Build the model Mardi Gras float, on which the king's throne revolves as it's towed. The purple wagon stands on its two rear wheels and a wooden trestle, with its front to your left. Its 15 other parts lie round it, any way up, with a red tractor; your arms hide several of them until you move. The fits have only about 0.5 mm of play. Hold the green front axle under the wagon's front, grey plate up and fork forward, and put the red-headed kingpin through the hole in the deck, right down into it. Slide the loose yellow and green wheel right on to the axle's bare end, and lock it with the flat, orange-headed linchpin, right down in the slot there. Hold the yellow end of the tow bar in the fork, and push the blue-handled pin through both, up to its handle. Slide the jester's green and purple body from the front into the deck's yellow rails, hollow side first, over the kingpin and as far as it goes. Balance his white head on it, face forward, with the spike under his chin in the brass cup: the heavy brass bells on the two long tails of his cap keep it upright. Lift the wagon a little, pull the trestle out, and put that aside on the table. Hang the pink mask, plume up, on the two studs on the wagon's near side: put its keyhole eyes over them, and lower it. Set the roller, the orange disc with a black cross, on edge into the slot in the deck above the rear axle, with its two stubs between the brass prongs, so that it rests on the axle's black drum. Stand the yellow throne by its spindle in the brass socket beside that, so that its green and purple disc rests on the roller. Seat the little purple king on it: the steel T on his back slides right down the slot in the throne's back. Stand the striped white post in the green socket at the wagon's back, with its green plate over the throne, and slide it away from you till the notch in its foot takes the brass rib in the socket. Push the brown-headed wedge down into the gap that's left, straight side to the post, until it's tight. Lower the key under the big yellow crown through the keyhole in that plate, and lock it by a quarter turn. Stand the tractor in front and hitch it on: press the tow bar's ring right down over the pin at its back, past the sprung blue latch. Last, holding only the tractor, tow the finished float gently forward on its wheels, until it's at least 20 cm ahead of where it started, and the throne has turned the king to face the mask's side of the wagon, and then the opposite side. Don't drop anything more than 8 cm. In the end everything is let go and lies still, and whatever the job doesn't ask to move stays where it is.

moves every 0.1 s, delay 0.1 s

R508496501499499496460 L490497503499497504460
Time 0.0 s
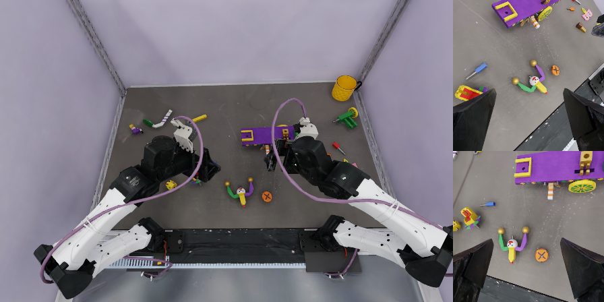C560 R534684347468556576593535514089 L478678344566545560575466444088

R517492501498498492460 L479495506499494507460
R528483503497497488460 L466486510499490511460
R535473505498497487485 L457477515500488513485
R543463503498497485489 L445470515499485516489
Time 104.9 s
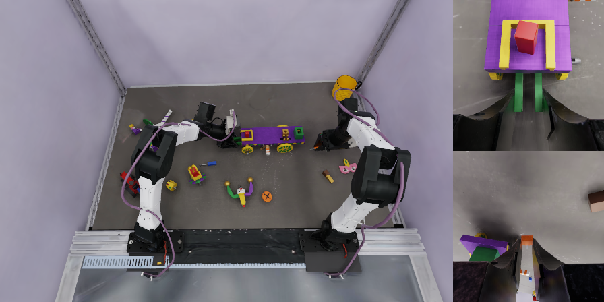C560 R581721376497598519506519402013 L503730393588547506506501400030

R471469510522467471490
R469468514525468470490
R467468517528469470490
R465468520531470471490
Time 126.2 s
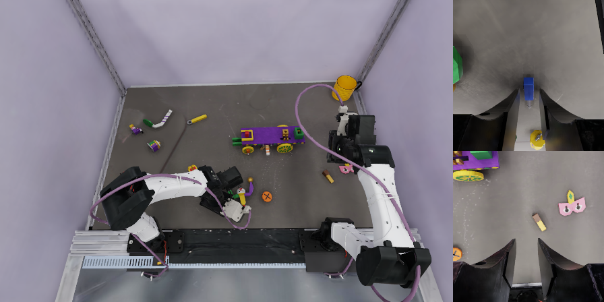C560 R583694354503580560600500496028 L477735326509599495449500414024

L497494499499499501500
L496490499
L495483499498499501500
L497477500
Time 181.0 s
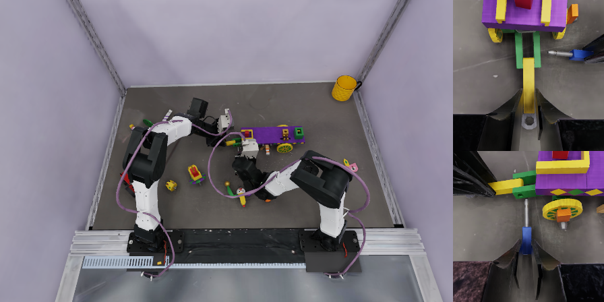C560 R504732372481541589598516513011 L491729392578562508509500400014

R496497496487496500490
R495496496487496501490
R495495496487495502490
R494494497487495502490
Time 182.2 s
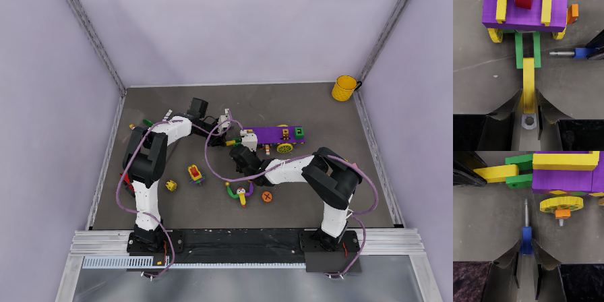C560 R504733371481562577598515512011 L491729392578562508509500400014

R491484504501499506490
R491484504502499506490
R490484505503499506490
R490484507504500506490
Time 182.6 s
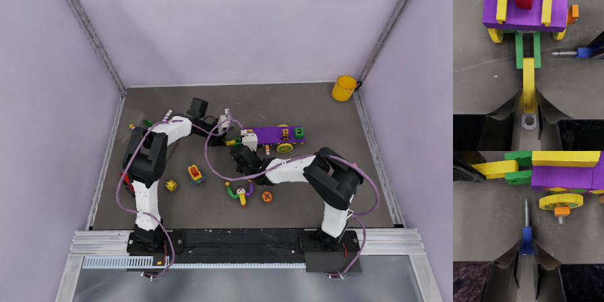C560 R505733370480564574598515513011 L491729392578562508509501400014

R490485508504500506490
R491485508505501506490
R491485508505501506490
R492485508505501505490
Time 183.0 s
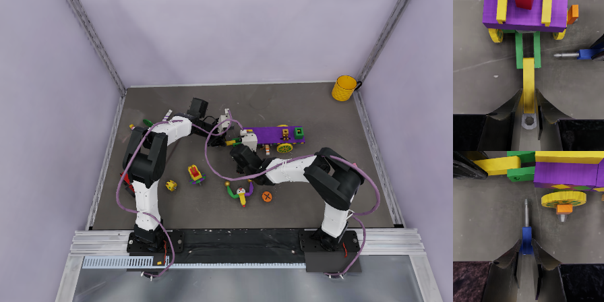C560 R504733369479565573598516514011 L491729392578562508509501400014

R492485508505501505490
R493486508505501505490
R494488508504501504490
R496492506503501503490
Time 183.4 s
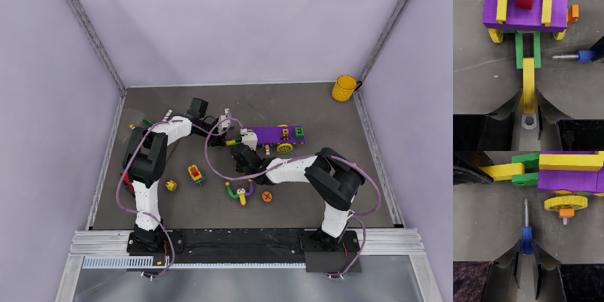C560 R503732370478563574597518514011 L491729392578562508509501400014

R498496503
hold
R502502500
R503502500
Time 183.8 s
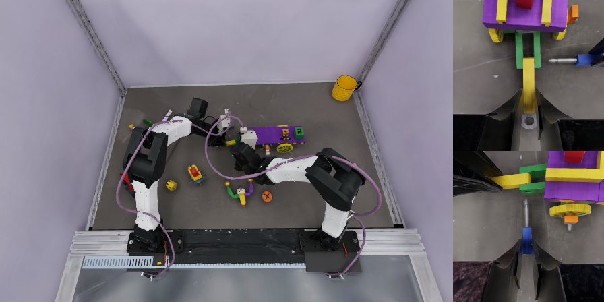C560 R502729371476560576597521514011 L491729392578562508509501400014

R503502500
R503502500
R503502500
R503502500
R502502499
R502502499
R502502499
R502502499
R501502499
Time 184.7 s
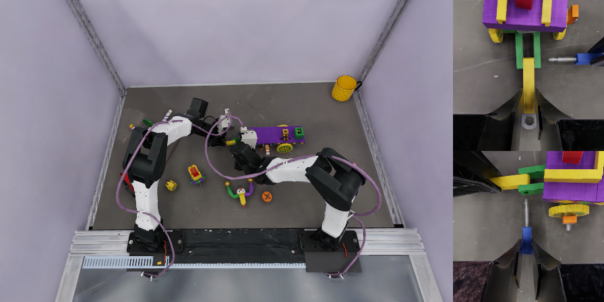C560 R502729372476560576597521514011 L491729392578562508509501400014

R501502499
R501502499
R501502499
R501502499
R501502499
R502504497496499498490
R503506495492498497490 L501500500
R502505496491498497490 L501500501
R499501499490498498490 L501501501
R495497502493498501490 L501501501
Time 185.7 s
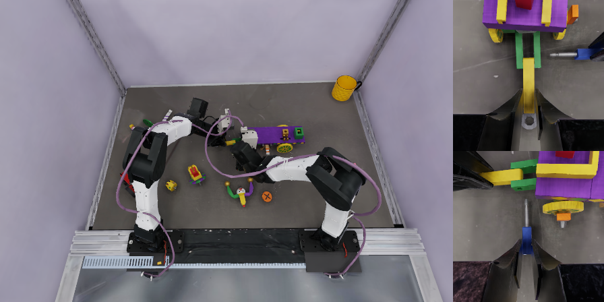C560 R504730371479564574598518512011 L491729392578562508509501400014

R493497503494498502490 L503501500
R495500500495498501490 L502501500
R495502499496498501490 L502501500
R494503498496497501490 L502502500
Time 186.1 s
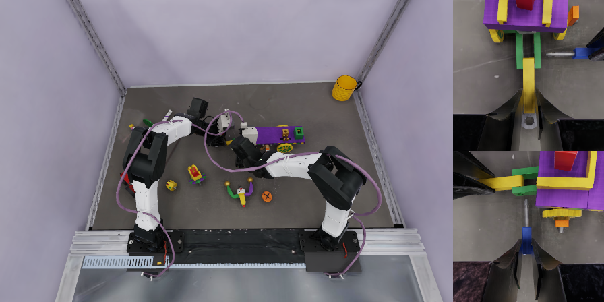C560 R503729373479566572598519512011 L491728392578562508509501400014

R494503498497498501490 L502502500
R494503498497498501490 L502502499
R494502499498498501490 L502502499
R495503499498498501490 L502501499
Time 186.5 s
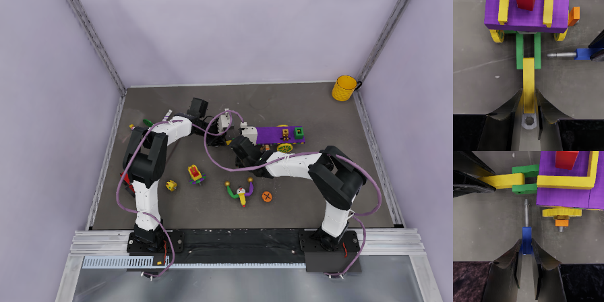C560 R503728373478567571597519512011 L491729392578561508509501400014

R497504498 L501501499
R499505498
R500505499
R500504500
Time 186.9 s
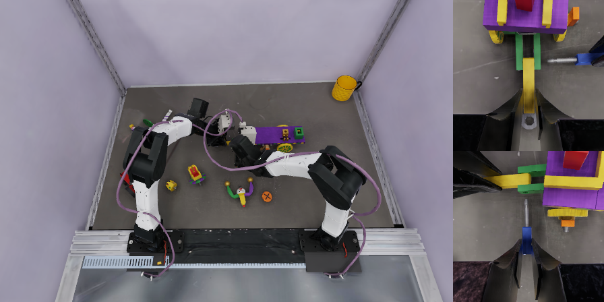C560 R502729372476568570597520513011 L491729392578561508509501400014

hold
hold
hold
hold
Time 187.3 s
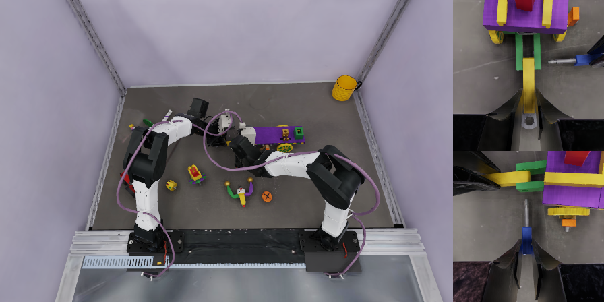C560 R502730372477568569597520513011 L491729392578562508509501400014

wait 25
R500498502
R500498503
R499498503
R499499503
R499500502500500500490
R499501502
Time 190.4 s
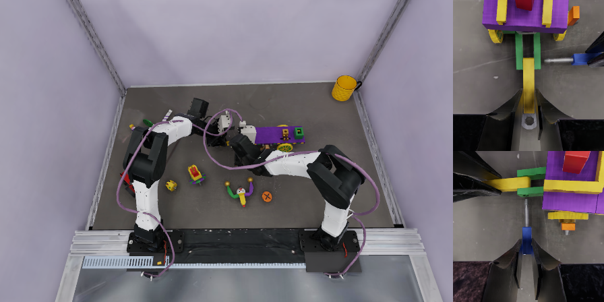C560 R502728373477567570597520513011 L491729392578562508510501400014

R499502502
R499503502
R499504501
R500505500
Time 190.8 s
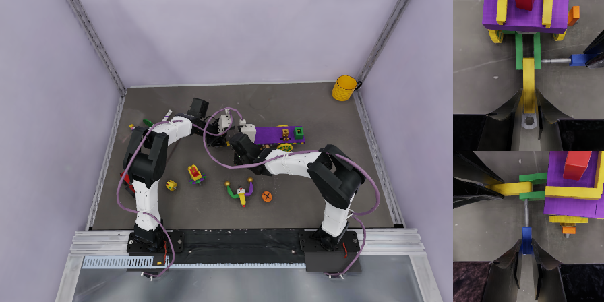C560 R501727374476567571597521512011 L491729392578562508510501400014

R501505499
R501505499
R501505499
R500504499
R500502499
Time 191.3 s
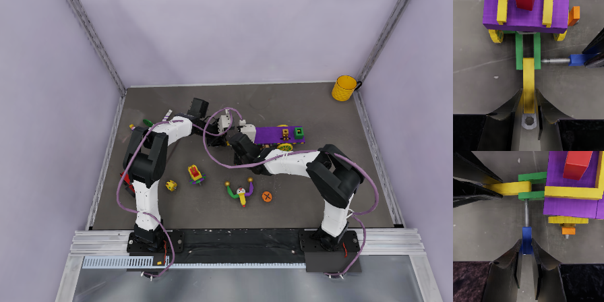C560 R501728374477567570597521512011 L491729392578562508510501400014

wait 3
R498500498
R497501498
R498501499
R499502501
R500502502
R499502502500500500490
R499501502
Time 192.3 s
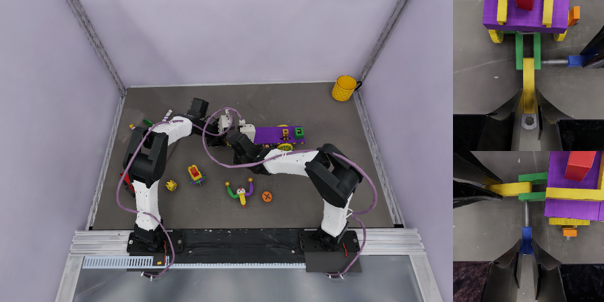C560 R501729375477567570597521512011 L491729392578562508510501400014

R499501502
R499501503
R500502503
R500502502
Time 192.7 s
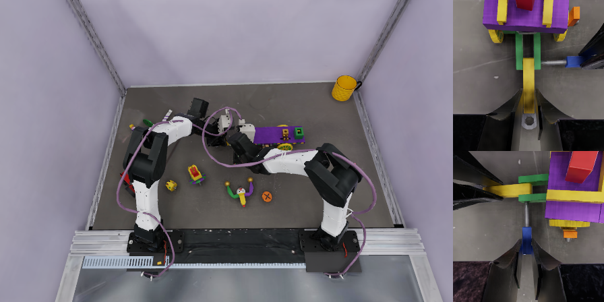C560 R501729375477567570597521512011 L491729392578562508510501400014

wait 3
R498500502500501500490
R498500504
R498500505
R499500504
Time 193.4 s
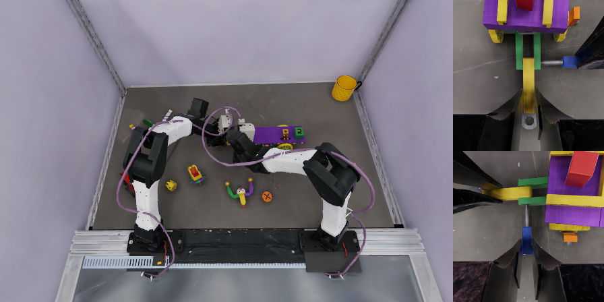C560 R501729377478567571597520511011 L491729392578562508510501400014

R499501503
R499501503
R499501503500501500490
R499501503
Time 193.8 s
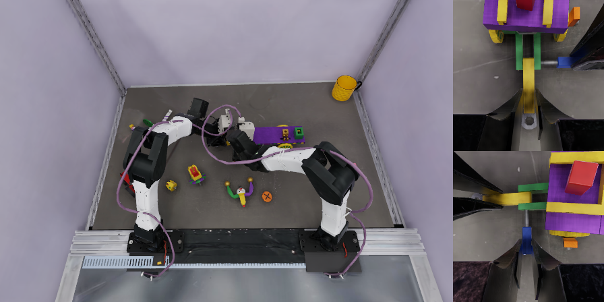C560 R500729378478567571597521510011 L491729392578562508510501400014

hold
hold
hold
R500502499
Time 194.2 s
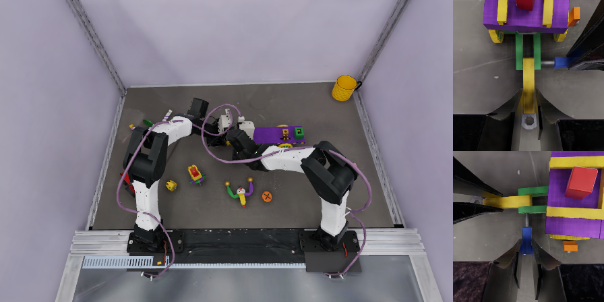C560 R500729379478567571597521510011 L491729392578562508510501400014

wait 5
R500501502
R500501504
R500501506
R500501506
R500501505
R500501503 L501500498
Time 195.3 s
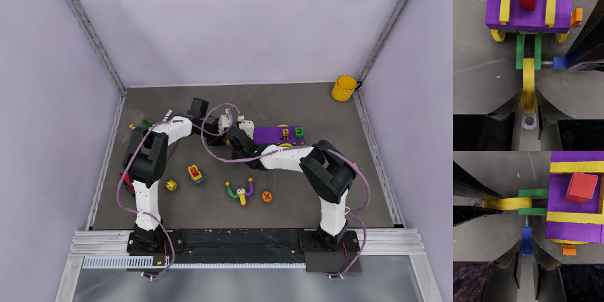C560 R500729380479567572597520509011 L491729393578562509510502401014

R500501503 L501500497
R500501503 L501500497
R500501503 L501500498
R500501503 L501500498
R500501503 L501500498
R500501503 L501500497
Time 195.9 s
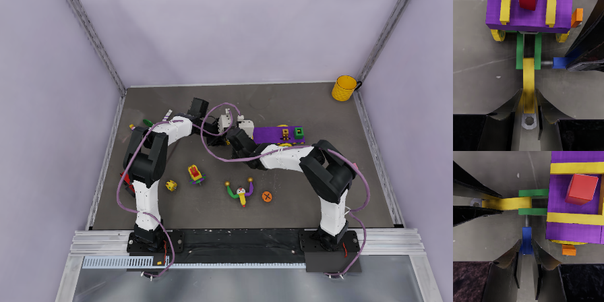C560 R500729380479567571598520509011 L491729393578562509510502401014

R500501503 L501500497
R500501502 L501500497
R500501503 L501500498
R500501503 L501500498
R500501502 L500500498
R501502500497501500490 L501500497
R503503498493502499490 L501500496
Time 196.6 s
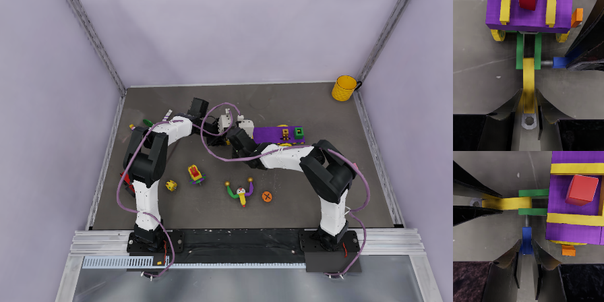C560 R500729380479567571597520510011 L491729393578562509510502401014

R503502499492502500490 L501500496
R502502499492503500490 L501500496
R501501496492503501490
R500500496493503500490
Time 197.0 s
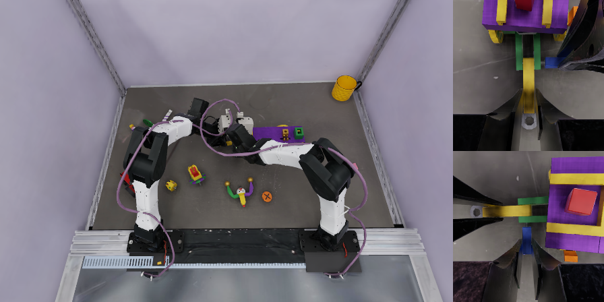C560 R500729382480571568598520509011 L491729392578562508509501400014

R500500499495502501490
R500501498497502501490
R500501498498502502490
R500501498498502502490
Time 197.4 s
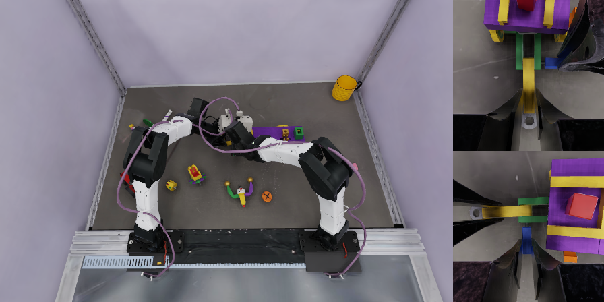C560 R500728382481573566598519507011 L491729392578562508510500401014

R500501498498502502490
R500501498498502502490
R500500498498502502490
R500500498498502502490
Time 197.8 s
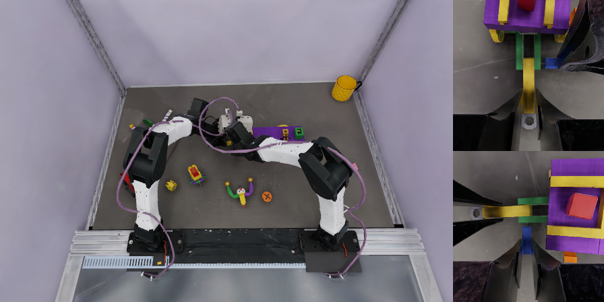C560 R500728382481573566598519507011 L491729392578562508511500401014

R500500498498502502490
R501500498
R501500498
R501500498
